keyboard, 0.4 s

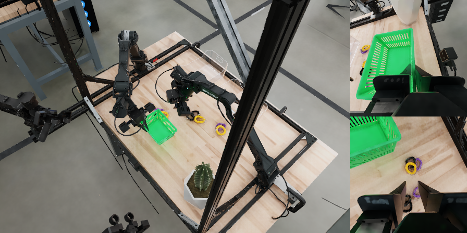R -7 1098 816, -41 91 9, -20 -18 96, 25. L -141 1093 672, 52 75 -41, -78 22 -59, 5. Camera 1223, 0 83 56, 100 0 0

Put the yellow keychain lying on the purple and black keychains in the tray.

R> a8 f16 w1 i1 q5 x1 L> a4 s6 q1 x5
